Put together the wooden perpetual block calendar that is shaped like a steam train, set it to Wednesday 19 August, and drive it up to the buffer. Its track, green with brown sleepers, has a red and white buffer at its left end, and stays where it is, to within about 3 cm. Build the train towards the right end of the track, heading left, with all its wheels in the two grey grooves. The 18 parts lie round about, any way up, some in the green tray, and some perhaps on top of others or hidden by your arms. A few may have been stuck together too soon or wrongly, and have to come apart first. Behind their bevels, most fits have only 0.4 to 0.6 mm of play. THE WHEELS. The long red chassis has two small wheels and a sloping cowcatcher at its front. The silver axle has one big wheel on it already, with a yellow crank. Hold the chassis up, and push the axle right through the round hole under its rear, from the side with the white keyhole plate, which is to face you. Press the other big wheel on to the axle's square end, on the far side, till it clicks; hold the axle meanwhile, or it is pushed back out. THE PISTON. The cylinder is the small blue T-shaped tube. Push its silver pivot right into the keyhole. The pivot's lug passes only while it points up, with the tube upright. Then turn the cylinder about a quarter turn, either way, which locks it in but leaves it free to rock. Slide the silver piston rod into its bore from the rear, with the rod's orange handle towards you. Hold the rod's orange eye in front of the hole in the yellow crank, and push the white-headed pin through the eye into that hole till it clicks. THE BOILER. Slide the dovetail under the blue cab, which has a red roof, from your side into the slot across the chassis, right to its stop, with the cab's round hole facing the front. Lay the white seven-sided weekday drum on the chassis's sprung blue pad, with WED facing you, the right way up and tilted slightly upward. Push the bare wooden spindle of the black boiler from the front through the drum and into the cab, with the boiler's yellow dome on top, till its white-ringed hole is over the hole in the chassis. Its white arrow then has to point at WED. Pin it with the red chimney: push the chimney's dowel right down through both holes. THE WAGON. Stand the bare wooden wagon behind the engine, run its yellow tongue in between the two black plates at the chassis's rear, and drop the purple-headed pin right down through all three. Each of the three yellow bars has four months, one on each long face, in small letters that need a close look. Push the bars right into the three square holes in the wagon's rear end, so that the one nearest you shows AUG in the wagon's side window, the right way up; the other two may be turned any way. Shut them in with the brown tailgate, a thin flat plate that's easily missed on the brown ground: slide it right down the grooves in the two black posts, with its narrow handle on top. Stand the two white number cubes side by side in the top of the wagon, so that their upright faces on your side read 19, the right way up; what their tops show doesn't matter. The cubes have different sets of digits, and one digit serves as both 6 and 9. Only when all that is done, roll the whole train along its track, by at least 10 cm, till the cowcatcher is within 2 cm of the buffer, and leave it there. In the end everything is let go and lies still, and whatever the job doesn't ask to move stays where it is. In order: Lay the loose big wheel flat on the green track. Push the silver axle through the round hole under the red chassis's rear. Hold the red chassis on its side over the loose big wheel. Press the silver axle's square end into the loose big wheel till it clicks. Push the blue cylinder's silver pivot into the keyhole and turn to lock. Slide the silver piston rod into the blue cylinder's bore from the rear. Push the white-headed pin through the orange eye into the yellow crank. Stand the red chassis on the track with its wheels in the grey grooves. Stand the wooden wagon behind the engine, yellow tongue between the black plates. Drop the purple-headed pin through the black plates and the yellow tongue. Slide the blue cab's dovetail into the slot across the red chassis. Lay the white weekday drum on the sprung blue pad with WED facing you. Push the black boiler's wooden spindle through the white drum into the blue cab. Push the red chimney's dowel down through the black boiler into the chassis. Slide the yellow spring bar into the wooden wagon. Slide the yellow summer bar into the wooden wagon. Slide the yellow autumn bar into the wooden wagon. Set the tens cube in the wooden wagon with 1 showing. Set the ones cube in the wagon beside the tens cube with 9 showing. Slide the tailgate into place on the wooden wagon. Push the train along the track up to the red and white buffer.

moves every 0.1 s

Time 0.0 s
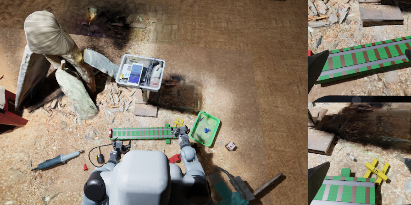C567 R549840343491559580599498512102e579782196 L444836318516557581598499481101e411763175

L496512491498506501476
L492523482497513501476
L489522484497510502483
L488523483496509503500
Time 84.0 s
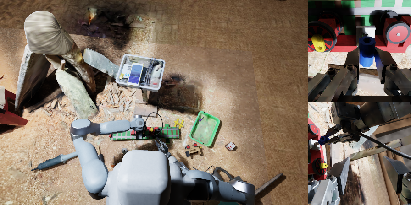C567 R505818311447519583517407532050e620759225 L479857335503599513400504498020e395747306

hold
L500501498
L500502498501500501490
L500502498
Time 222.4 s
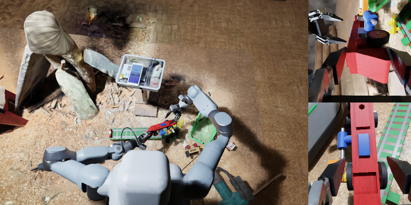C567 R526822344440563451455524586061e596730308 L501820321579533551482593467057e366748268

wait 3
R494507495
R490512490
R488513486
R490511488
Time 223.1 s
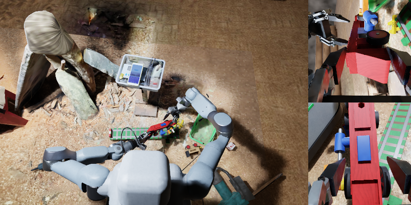C567 R523825342440563451455523586061e596731307 L501820321579533551482593467057e366748268

R492508492e496494504
R494507493e496492505
R497506494
R496504495
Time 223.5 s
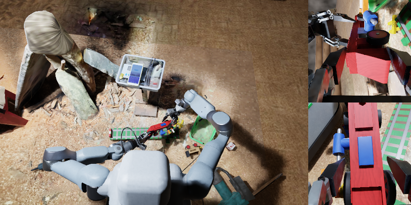C567 R521828339440563451455524586061e595729308 L501820321579533551482593467057e366748268

R494504495
R494505495
R495505495e495495504
R497503496e496495504
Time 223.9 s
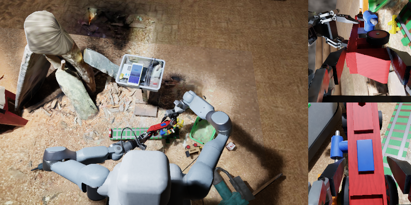C567 R519829338440563451455524586061e594729309 L501820321579533551482593467057e366748268

R500502498
R499500500500500500460
R499500500500500500460
R499500500500500500460
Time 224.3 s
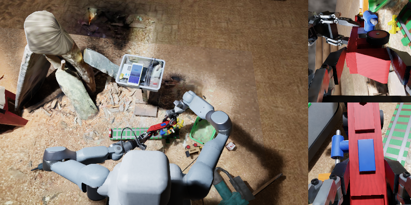C567 R519830338440563451455524586044e594729309 L501820321579533551482593467057e366748268

R499500500500500500460
R499500500500500500460
R499500500500500500460
hold
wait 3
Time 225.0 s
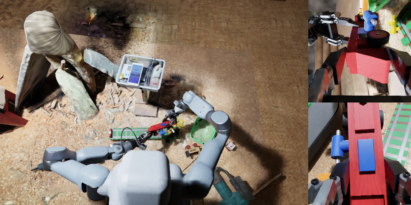C567 R519830338440563451455524586044e594728309 L501820321579533551482593467057e366748268

L500500500500500500514
L500500500500500500514
L500500500500500500512
L499503498
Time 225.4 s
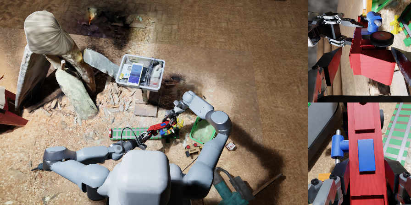C567 R519830338440563451455524586044e593729309 L501819321579532552483593468069e366748268

L498504498
L498504499
L498504499
L493501495
L488499492
L490500493
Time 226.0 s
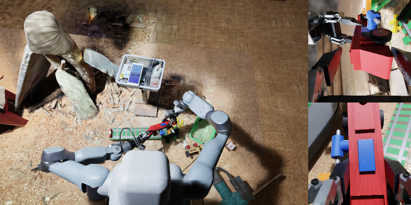C567 R519830338440563451455524586044e593729309 L499818320579532552483593468069e365746266

L493500493
L493499493
L492500493
L493501494
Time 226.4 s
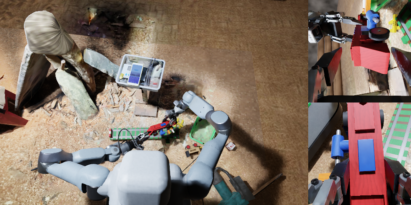C567 R519830338440563451455524586044e593729309 L496817318579532552483593468069e363743264

L493501494
L493500494
L494500494
L496501496
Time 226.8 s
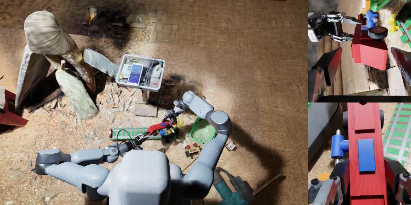C567 R519830338440563451455524586044e593729309 L494816317579532552483593468069e362741263

L498503497
L498503498
L498503498
L498503499
L499503499
L498503499
L498503499
L498503499
L498503499
L498503499
L499503499
L499502499
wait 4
R490511500503503498490 L494499496
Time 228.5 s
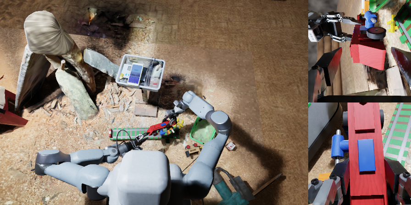C567 R518831338440564452456523587044e594729309 L494817316579533552482593468069e362741262

R479522499506507496490 L489497493
R475525495506507495490 L488494491
R475524493505506495490 L494495494
R475525495506507495490 L499497497
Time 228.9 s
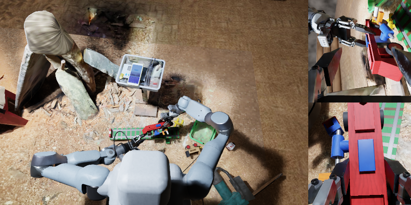C567 R509840339440572466468517593044e594729309 L490816314579533552482593467069e360737260

R475526494505507495490 L502498499
R474526492505507495490 L502498499
R473527494506507494490 L501499500
R474525493505506495490
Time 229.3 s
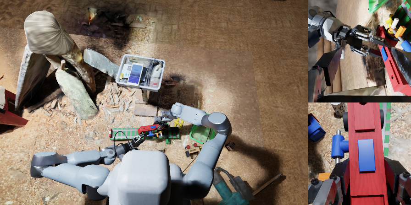C567 R499851339442579480481511598044e592731310 L490815314579533552482593467069e360737260

R474524492505506495490e493517500
R478523494505506495490e493518499
R478518494504505497490
R481514496504504498490
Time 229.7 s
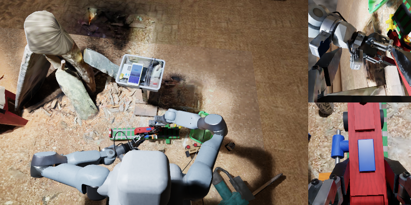C567 R491859338447584490490505599044e589737310 L490815314579533552482593467069e360737260

R489509498502502499490
R491507498502502499490
R491507500502502498490
R490507498502502499490
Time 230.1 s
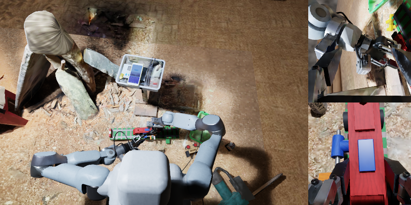C567 R488862338448585494494503600044e587739310 L490815314579533552482593467069e360737260

R490506498502501499490
R494506499502501499490
R493505499502501499490
R493505499501502499490
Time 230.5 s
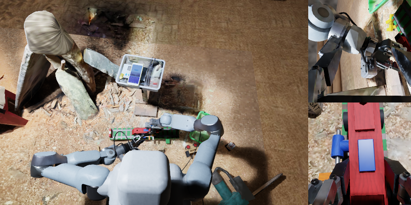C567 R486865338449586497496501600044e586741310 L490815314579533552482593467069e360737260

R493504499
R495502499
R498501501
hold
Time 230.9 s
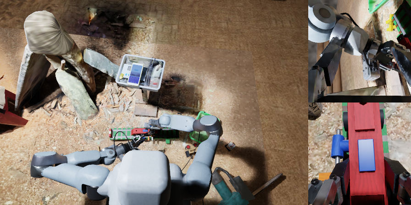C567 R484865337449586497497501600044e585742310 L490815314579533552482593467069e360737260

hold
hold
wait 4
R500504500
R500506500
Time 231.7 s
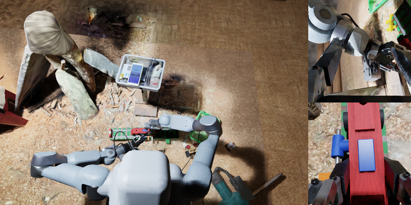C567 R484866337449586498497501600044e584743310 L490815314579533552482593467069e360737260

R499506500
R499506500499501500490
R500507500
R500506500
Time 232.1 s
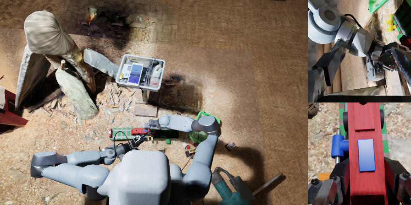C567 R484869338450586498498501600044e583744310 L490815314579533552482593467069e360737260

R500504499
R500503498
R500504499
R500504499
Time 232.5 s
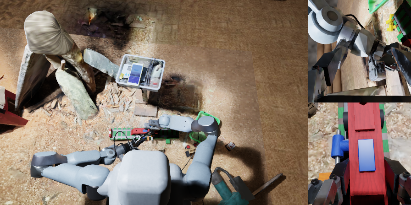C567 R484870338449586498498501600044e582745310 L490815314579533552482593467069e360737260

R500504498
R501503498
R501503498
R502502498
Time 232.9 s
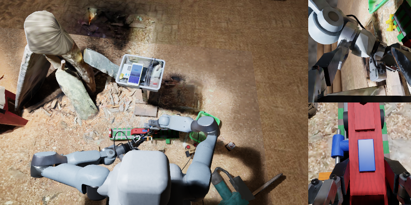C567 R483870338449586498498501600044e582746310 L490815314579533552482593467069e360737260

R502502498
R503502498
R503502498
R502502498
R502502498
R503502498
R503502498
R502502498
R502502498
R503502498
R503502498
R502502498
R502502498
R503502498
R503502498
R502502498
R502502498
R503502498
R503502498
R502502498
R502502498
R503502498
R503502498500500499514
R502502498500500499510
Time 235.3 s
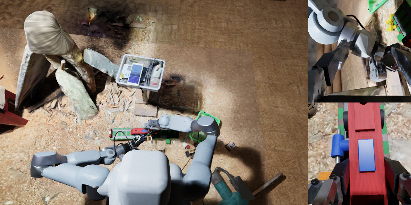C567 R483870338449586498498501600048e582746310 L490815314579533552482593467069e360737260

R502502498500499499508
R503502499
R503502499
R504503499
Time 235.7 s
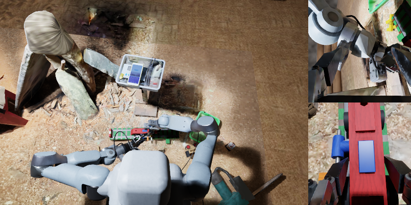C567 R483870338449586498497501600052e582746310 L490815314579533552482593467069e360737260

R504503499
R503502499
R502502498
R502501498
R502501498
R502502498
R502502499
R502502499
R502502499
R502502498
R502502498
R502501499
R502501499
R502501499
R502501499
R502501499
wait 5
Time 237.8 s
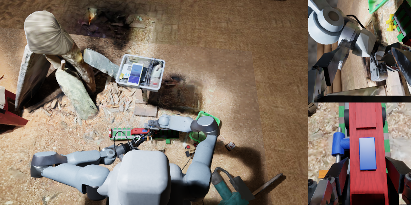C567 R483871338450586498497501600052e583745310 L490815314579533552482593467069e360737260

R506488500500500500527
R513475501500500500527
R520468500500500499519
R523468496500499498505
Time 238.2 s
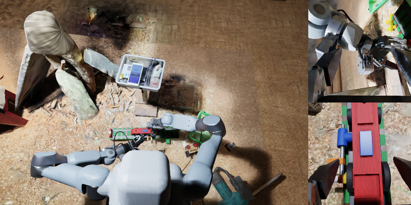C567 R490862337451587497497501600078e589739309 L490815314579533552482593467069e360737260

R527478491501498497500
R531487488501497495500e524486489
R534493485501497494500e523488488
R521493491501499497500
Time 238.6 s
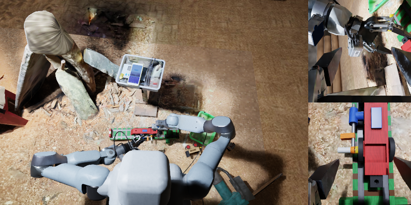C567 R503857333457590497494500600079e598732305 L490815314579533552482593467069e360737260

R521495492501499497500
R528497489501498496500
R536498487501497494500
R524499490500498496500
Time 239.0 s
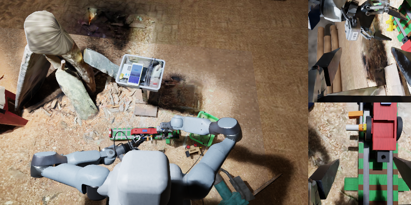C567 R513856329462593497491499600079e604728302 L490815314579533552482593467069e360737260

R523499490501498496500
R529501489501498495500
R535502487501498495500
R524501491501498496500
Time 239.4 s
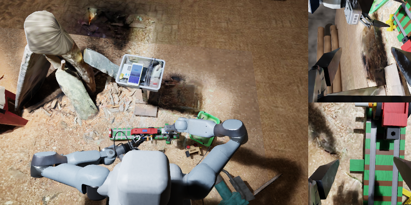C567 R525856325469595498488498599079e609724298 L490815314579533552482593467069e360737260

R524501490500498496500
R529502489501498495500
R536504487501498495500
R524502489500498496500
